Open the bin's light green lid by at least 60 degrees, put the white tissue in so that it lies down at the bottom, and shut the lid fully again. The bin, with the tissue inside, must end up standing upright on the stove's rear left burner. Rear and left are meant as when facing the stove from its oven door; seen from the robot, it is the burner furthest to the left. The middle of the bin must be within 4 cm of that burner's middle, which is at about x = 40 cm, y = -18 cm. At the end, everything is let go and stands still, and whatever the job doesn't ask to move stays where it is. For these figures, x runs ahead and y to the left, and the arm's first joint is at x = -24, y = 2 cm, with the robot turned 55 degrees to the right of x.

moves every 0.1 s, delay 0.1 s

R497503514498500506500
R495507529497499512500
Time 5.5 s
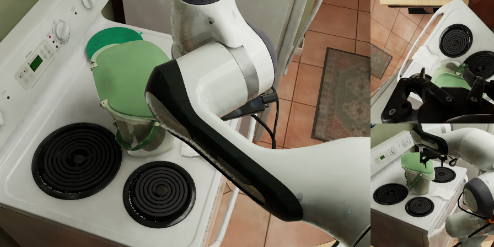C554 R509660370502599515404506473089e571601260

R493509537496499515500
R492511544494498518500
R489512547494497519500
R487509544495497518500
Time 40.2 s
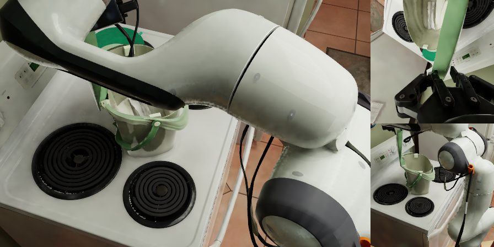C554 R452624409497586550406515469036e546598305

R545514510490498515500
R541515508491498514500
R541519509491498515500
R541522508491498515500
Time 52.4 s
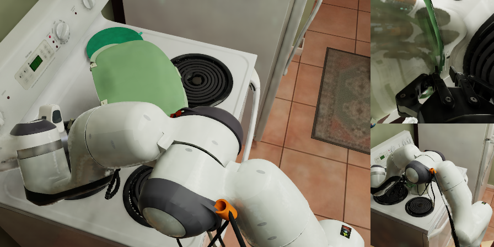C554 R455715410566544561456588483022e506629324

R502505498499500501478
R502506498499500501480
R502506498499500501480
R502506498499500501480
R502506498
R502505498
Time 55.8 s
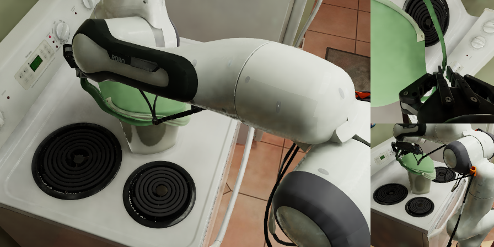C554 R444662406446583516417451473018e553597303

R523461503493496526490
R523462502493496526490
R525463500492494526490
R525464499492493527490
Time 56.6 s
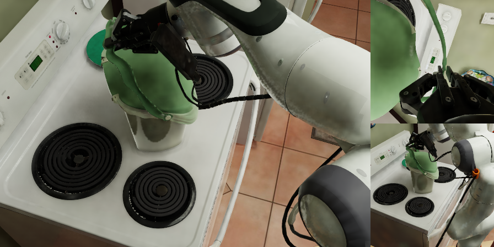C554 R461647414411545506455411490017e561595299

R519456499497494521490
R508451496500494514490
R496456493502494508490
R489458491503494507490
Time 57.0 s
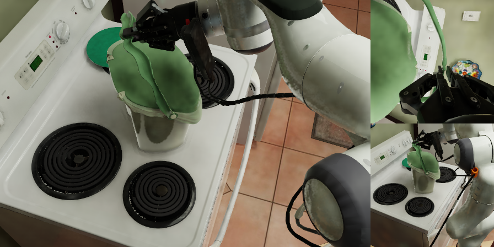C554 R469643416406533504466406494017e563595300

R488459491503494507490
R488460491503494507490
R488460491503494507490
R488460492503494507490
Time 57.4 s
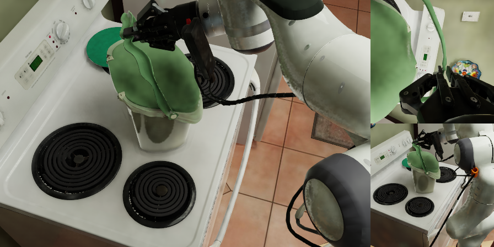C554 R469642415405532504468406494017e563595300

R490464493503495505490
R493473496503496504490
R495486498501498502490
R497497499
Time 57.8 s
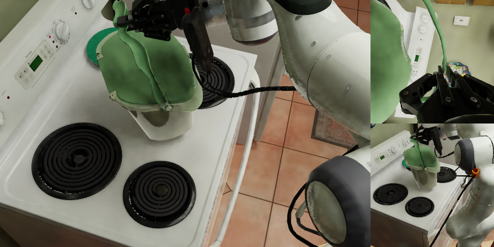C554 R467632413404528501473404489017e563595299

R498504501
R499506501
R499506501
R500505502
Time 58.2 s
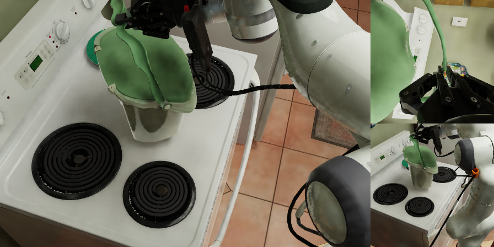C554 R466632413404527500473404490017e563595299

R500503501
hold
hold
hold
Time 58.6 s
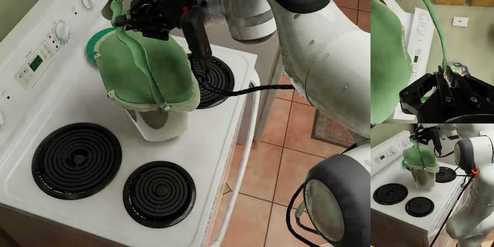C554 R466633413404528500472404491017e563595300

hold
hold
hold
hold
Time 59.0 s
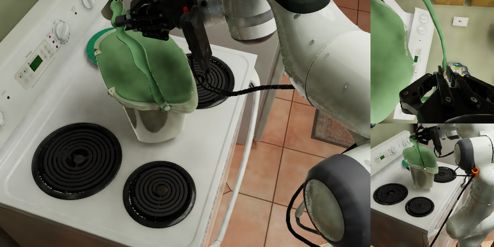C554 R466633413404528500472404491017e563595300

hold
hold
hold
hold
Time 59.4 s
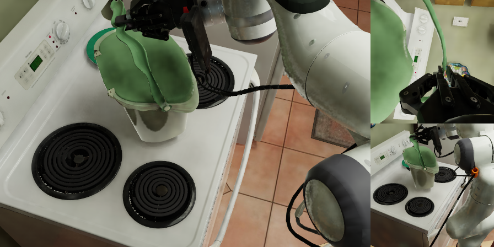C554 R466633413404528500472404491017e563595300

hold
hold
hold
hold
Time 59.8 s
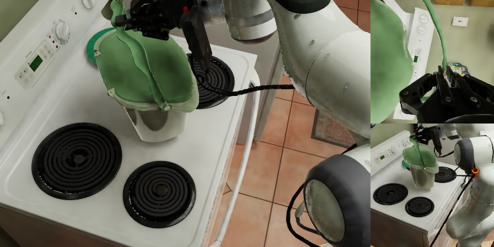C554 R466633413404528500473404490017e563595299

hold
hold
hold
hold
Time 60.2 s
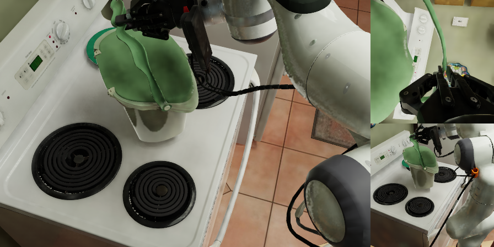C554 R466633413404528500473404490017e563595299

hold
hold
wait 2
R494500493500495500490
R488499486500490500490
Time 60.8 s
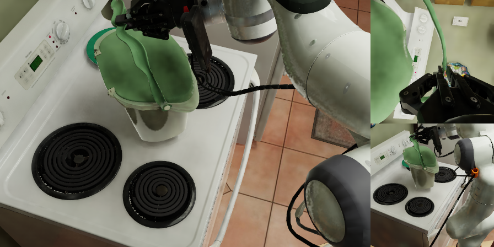C554 R466633413404528500472404490017e563595300

R480500475500483500490
R473501468501478500490
R470503466502474499490
R469506467502473498490
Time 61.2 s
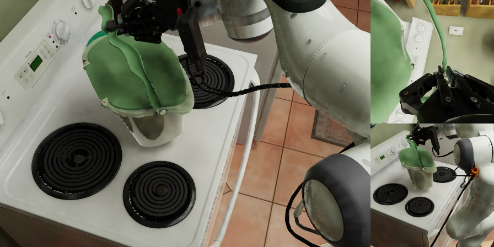C554 R460631404404526486476404488017e562596302

R468507469502472498490
R469508470502472498490
R469508470503471499490
R470509470503471499490
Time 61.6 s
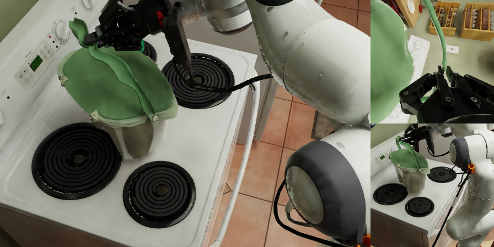C554 R450632393411526463479404483017e557597308

R471509470503471499490
R472508470502471499490
R473508470502471499490
R474508472502472499490
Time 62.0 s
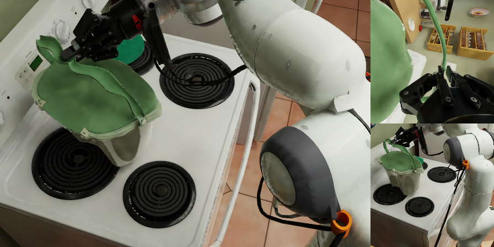C554 R441632382422526443484404478017e550600316

R482508482502478499490
R485509485502479500490
R489509487502480500490
R491509487502480500490
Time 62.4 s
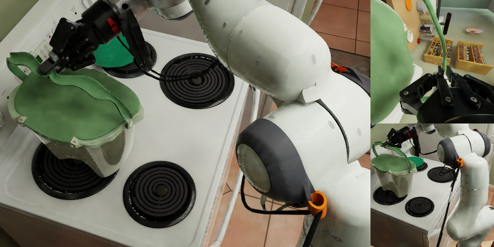C554 R434633375434526430489404475017e544604323

R493512490502483500490
R495515493502487500490
R498516496502490500490
R502513499502492500490
